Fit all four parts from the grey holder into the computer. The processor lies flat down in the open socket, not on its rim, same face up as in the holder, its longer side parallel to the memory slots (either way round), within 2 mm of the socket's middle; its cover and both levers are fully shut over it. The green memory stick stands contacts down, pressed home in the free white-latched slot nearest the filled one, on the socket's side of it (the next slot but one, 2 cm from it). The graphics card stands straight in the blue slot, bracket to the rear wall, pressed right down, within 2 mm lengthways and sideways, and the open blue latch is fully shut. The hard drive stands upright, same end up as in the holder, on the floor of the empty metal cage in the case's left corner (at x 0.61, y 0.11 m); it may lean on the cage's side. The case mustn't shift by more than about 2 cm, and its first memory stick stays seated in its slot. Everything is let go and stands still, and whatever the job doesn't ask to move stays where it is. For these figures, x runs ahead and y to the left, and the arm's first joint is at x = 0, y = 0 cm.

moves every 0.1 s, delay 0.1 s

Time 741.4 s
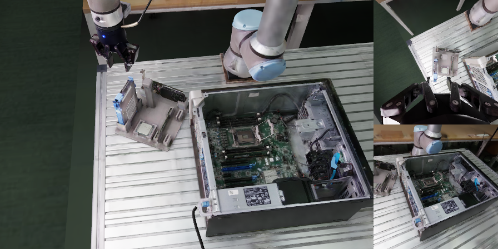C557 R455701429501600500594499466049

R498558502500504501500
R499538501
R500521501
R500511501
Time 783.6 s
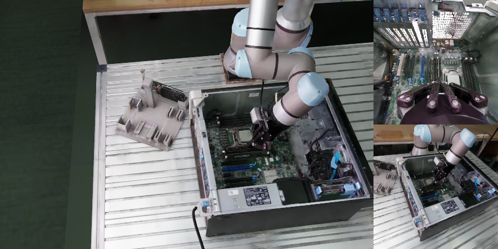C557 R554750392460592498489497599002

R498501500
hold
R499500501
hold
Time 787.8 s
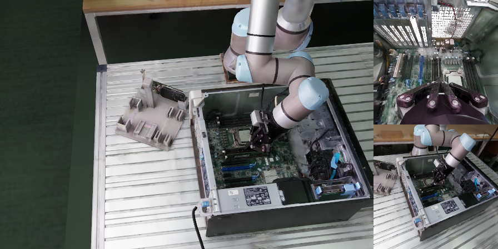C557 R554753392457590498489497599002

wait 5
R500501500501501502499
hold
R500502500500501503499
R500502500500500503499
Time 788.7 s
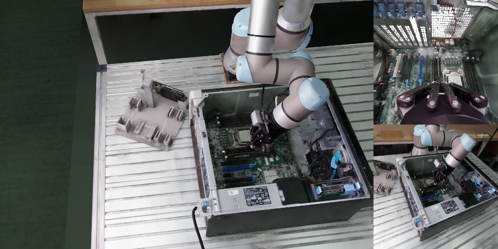C557 R554753392456590498490497599002

R500503500500500503499
R500502500
hold
hold
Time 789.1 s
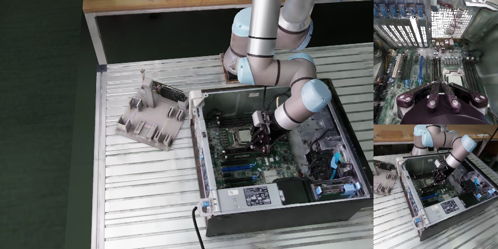C557 R553754392454589499490496599002

hold
hold
hold
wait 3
R501500500500500500514
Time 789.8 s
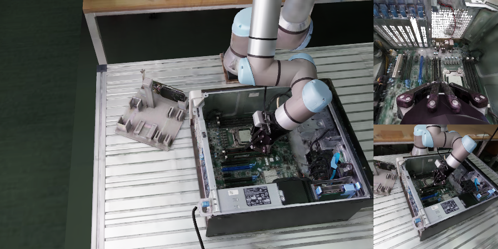C557 R553754392453588499490496599002

R501500500500500500506
R501500500500500500506
R501500500500500500506
hold
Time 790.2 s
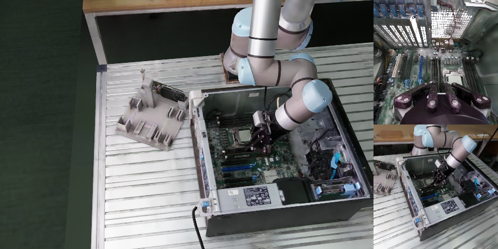C557 R554754393453588499490496599011

hold
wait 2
R500487500
R500474500
R500458500500501498500
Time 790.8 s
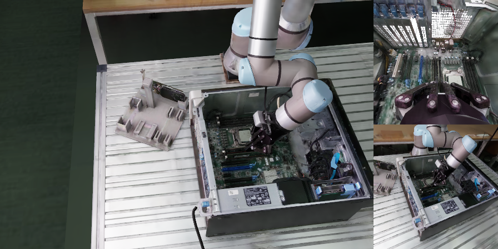C557 R554753392453588499490496599008

R500445500499502497500
R494430505499505494505
R489419510498509491505
R475417523497512488509
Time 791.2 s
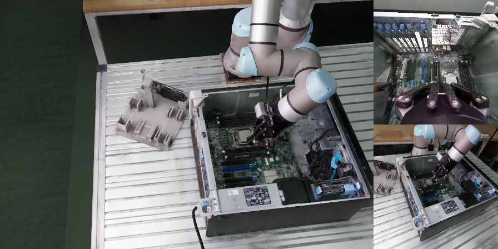C557 R554741392455589499492497600008

R462418534497514486509
R448431547497515486508
R437444556497514486507
R430461563497513487506
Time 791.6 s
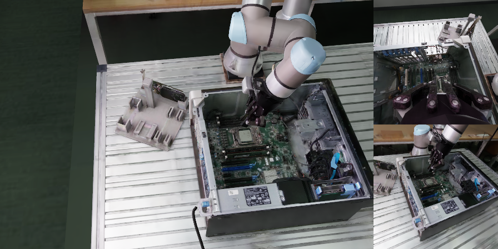C557 R545722399465594501502499600016

R425474567497513487506
R423486570497512488506
R421493571497512489505
R420498572497511490505
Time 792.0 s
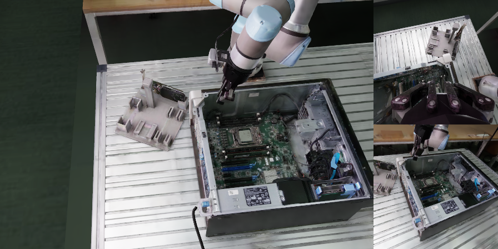C557 R525714416477597503514501599022

R420502572497510490505
R420508572497510490506
R421513571497510489505
R428527565497512487508
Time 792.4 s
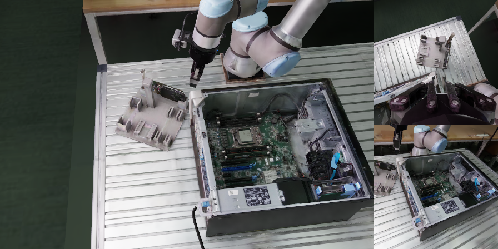C557 R507714431484599502522501598026

R434539560497514485507
R453547544497513487506
R469552530498511490505
R483542518498507493500
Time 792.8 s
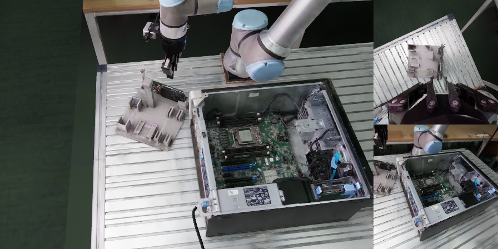C557 R491722445495600501532501595033

R492529509499504496500
R497517505499502498500
R499509502
R500505501
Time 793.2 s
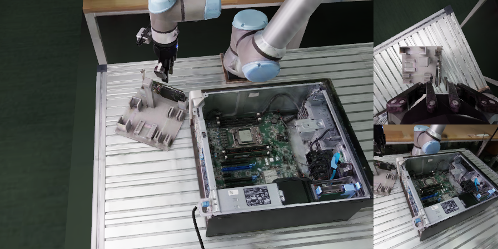C557 R488730448499600500536500593035

R500503501
hold
hold
hold
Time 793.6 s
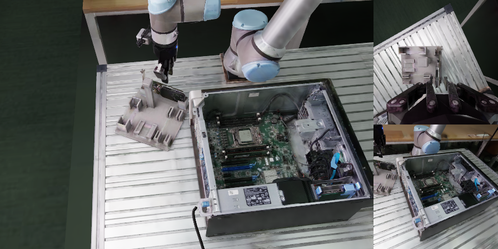C557 R488731448500600500537501593035

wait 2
R500512500
R501524500
R500541500
R501554500
R501555500
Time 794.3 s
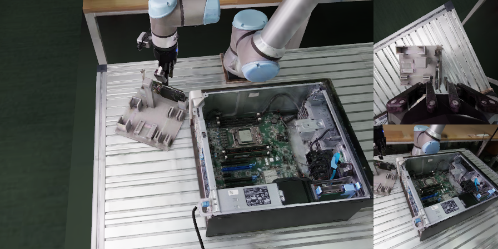C557 R488736448500600500537501593035

R501552500
R501541500
R501531500
R501520500
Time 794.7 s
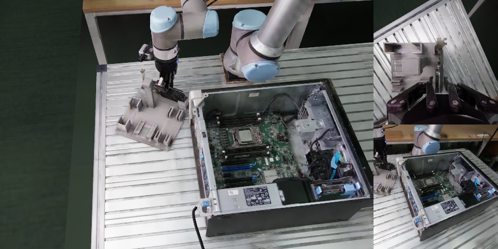C557 R488749448500600499537501593035

R500512500
R500506499
R500503499
R500501499501500500471
